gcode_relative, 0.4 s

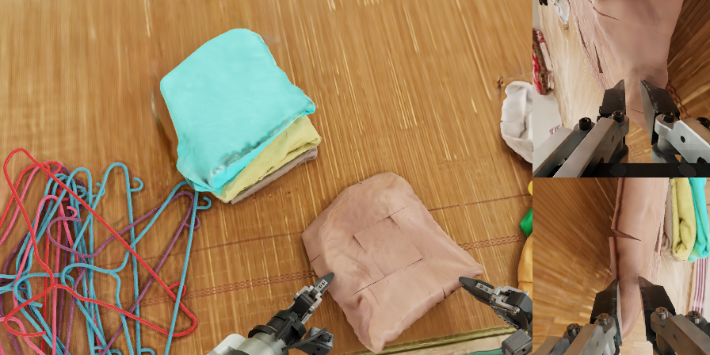R 274 -342 71, 64 62 -46, 33 32 89, 18. L 319 -108 63, 57 -67 -48, -31 36 -88, 14. Camera 118 33 1158, 35 -5 -94, -14 -99 0

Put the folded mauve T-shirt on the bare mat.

T1 G91 G1 X-5.2 Y-4.4 Z-19.8 A0.0 B0.0 C0.0 S0.0
T2 G91 G1 X-4.8 Y-3.7 Z-18.8 A0.1 B-0.1 C0.4 S0.0
